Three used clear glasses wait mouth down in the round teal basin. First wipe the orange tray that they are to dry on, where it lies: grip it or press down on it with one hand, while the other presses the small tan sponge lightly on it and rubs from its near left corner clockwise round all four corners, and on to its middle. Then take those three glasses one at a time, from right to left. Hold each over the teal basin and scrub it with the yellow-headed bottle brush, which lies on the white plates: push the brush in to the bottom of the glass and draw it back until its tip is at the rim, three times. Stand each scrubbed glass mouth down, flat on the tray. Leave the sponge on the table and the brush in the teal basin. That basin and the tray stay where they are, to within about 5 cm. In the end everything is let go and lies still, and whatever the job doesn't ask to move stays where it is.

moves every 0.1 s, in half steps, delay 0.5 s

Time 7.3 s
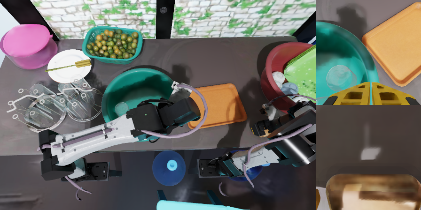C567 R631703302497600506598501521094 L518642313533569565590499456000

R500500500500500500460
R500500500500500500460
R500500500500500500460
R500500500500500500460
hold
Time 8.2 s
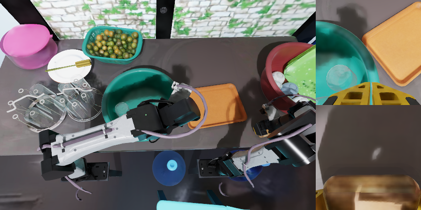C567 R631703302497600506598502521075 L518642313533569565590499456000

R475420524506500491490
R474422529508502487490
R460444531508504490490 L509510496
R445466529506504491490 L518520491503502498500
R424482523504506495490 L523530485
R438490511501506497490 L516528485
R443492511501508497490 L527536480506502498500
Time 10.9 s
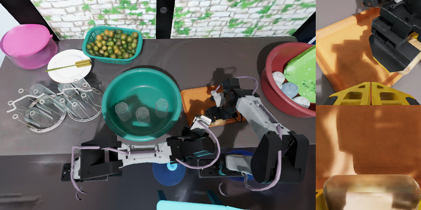C567 R568694314497600505598502522075 L547681305545548575587496450000

R479514526507508500490 L515534512
R484522520504506499490 L516528514
R489524509 L517524515
R492524503 L517516515
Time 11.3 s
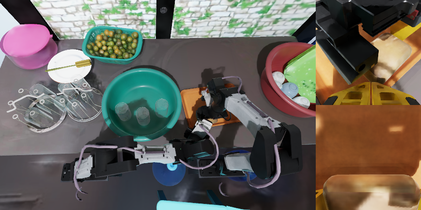C567 R560696315499600503598500521075 L551690306547544576586497449000

R494522499 L515512516
R496518501 L513518516
R496516501 L511524514
R496516501 L510530515
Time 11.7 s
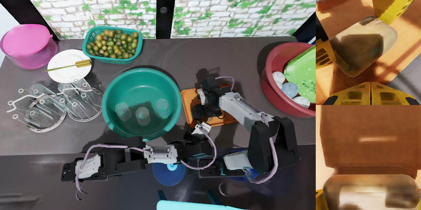C567 R556699319498600506598501518075 L552698306547545576585500448000

R496518501 L509534513
R497516499 L506534513499504506500
R497512499 L502534511497504507500
R496510498 L501534509497504509500
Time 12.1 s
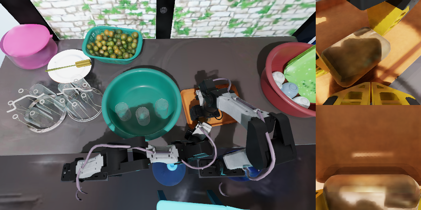C567 R555703319498600506599501517075 L554699307547543577586498448000

R496510498 L500534507497504509500
R497510499 L500534507497504509500
R496510498 L500534507497504509500
R496510498 L499534506495504508500
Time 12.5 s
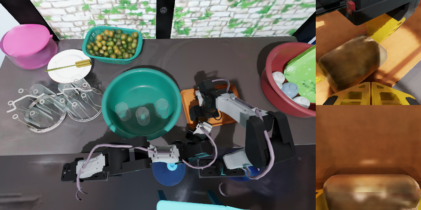C567 R555704319498600506599501517075 L555699308548540578586497449000

R496510498 L497532502495504508500
R496510498 L496532501495504508500
R496510498 L496532501495504508500
R497510499 L496532501495504508500
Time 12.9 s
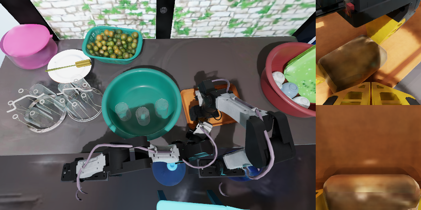C567 R555704319498600506599501517075 L555699309548540578586497449000

R496510498 L494532499495504508500
R497510499 L493530497497502507500
R496510498 L493528497497502507500
R496510498 L493530497498502508500
R497510499 L493530497498502508500
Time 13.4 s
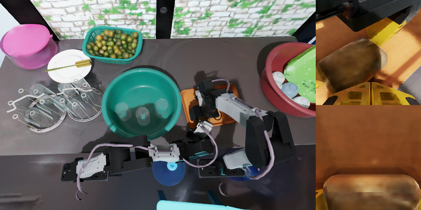C567 R555704319498600506599501517075 L556699310548540578586497449000

R497510499 L493530497497502507500
R497510499 L492530495497502507500
R496510498 L492530495497502507500
R496508498 L486552493494502513500
R497504499 L479574490491502520500
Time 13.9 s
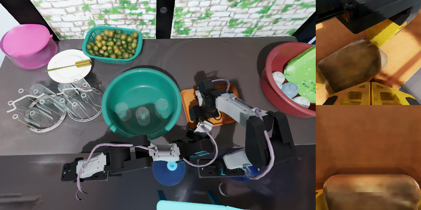C567 R555704319498600506599501517075 L556699310548540578586497449000

R493498514 L476584489493502522500
R489492531 L472594487491504523500
R483490559 L472594487489504524500
R477490586 L471594485489504524500
R479490581507500500490 L471592485488504522500
R479492585507500500490 L471592485490506521500
R478494588507500500490 L471594485490506521500
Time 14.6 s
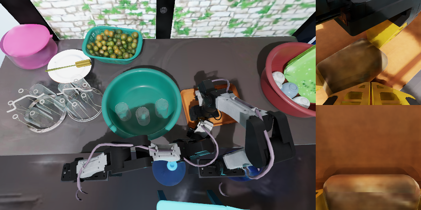C567 R555704319499600505599500517075 L556699310547540578586498449000

R481494574 L470594484488506522500
R485496572 L470594484488506522500
R485498579 L470594484488506522500
R485496572 L470594484488506522500
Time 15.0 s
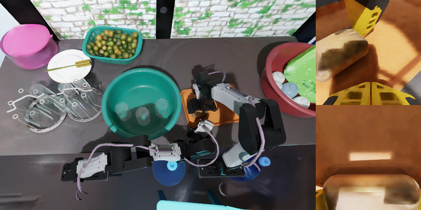C567 R552703329499600504599500517075 L556699310547540579587498450000

R487498561 L470594484489506524500
R491500551 L470592484489506524500
R507500543 L472592482488506522500
R525502531 L472594482488506522500
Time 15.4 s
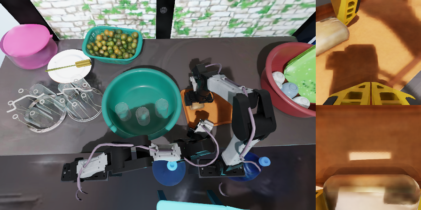C567 R549703341499600505599500517075 L556699311547540579587498450000

R556502523 L470594484488506522500
R581502526 L470594484489506524500
R569502522 L472594482489506524500
R577502519501498494490 L470592484489506524500
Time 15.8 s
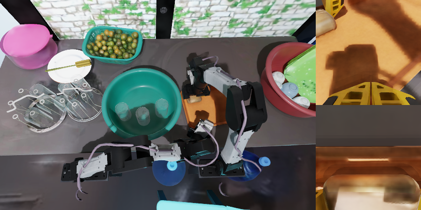C567 R547703348499600506599500517075 L556699311547540579587498450000

R584502519500496493490 L470594484488506522500
R573502517500496493490 L470592484488506522500
R577502516500496493490 L470594484488506522500
R582504516498494494490 L470594484488506522500
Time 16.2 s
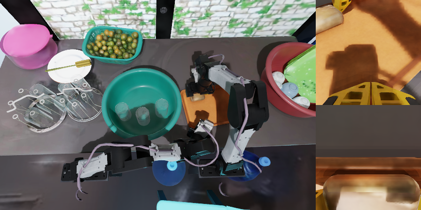C567 R553703351496600506599503516075 L556699311547540579587498450000

R569504515498496494490 L470592484488506522500
R576504515499496496490 L472594482489506524500
R580506513499494496490 L472594482489506524500
R565504512499496496490 L472592482488506522500
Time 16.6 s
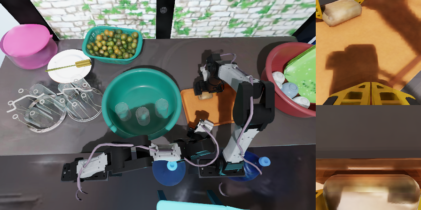C567 R563703353496600506599503515075 L556699311547540579587498450000

R573504513497496495490 L470592484488506522500
R578504514497494495490 L470592484488506522500
R566502514498496497490 L472592482489506524500
R560504511 L472594482489506524500
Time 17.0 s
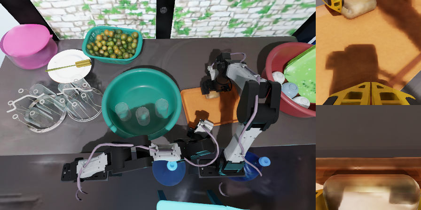C567 R574703354497600507599502515075 L556699311547540579587498450000

R549506509498494497490 L470592484490506521500
R537504495 L470592484490506521500
R529502481 L470594484488506522500
R521504455 L470594484488506522500
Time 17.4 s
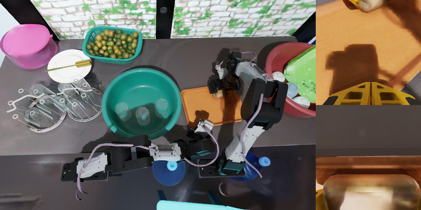C567 R584703356497600507599502515075 L556699311547540579587498450000

R518502429 L470594484488506522500
R518502407 L470594484488506522500
R518504400492500498490 L470592484488506522500
R516508404494498499490 L470594484489506524500
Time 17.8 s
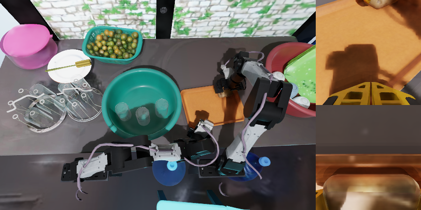C567 R590703356497600507599501516075 L556699311546540579587498450000

R514506405 L470594484489506524500
R513506403494498499490 L472592482488506522500
R513506406494498499490 L470592484488506522500
R510506424494496499490 L470594484488506522500
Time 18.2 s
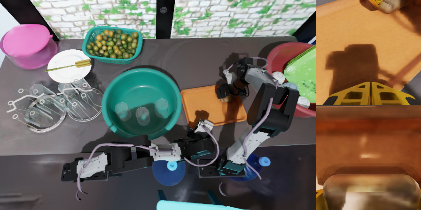C567 R592703347498600509599501516075 L556699311546540579587498450000

R508506440494496499490 L470594484489506524500
R483504463 L470594484489506524500
R460504476 L470594484489506524500
R436504482 L472594482488506522500
